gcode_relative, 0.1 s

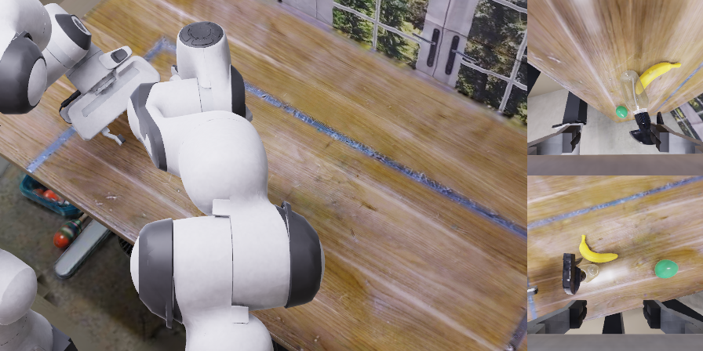R 471 119 251, 0 0 -100, -26 -97 0, 61. L 461 307 157, -9 -84 -54, 97 -21 16, 78. Camera -155 -428 1438, 44 30 -85, 57 -82 0

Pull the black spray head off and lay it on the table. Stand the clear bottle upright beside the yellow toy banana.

T1 G91 G1 X4.2 Y8.2 Z-1.9 A0.1 B-0.1 C-1.1 S58.1
T2 G91 G1 X4.4 Y-1.2 Z-3.7 A-1.4 B1.4 C2.2 S78.0
